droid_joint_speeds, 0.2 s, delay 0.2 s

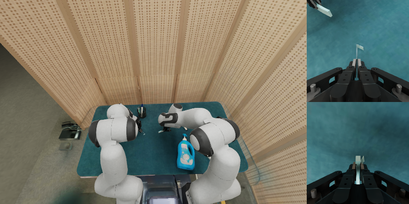R joints 11 18 11 -132 24 147 25, 471 -15 71, -10 26 -96, -93 -36 0, 7. L joints -6 20 12 -129 -40 123 114, 462 206 63, -22 -51 -83, -85 52 -9, 2. Camera -89 46 1147, 63 4 -77, 3 -100 -2

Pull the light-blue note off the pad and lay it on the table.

[-0.05, 0.08, 0.00, -0.01, 0.02, 0.06, -0.09, 0.99, 0.11, 0.02, 0.07, -0.09, 0.03, 0.01, 0.16, 1.00]
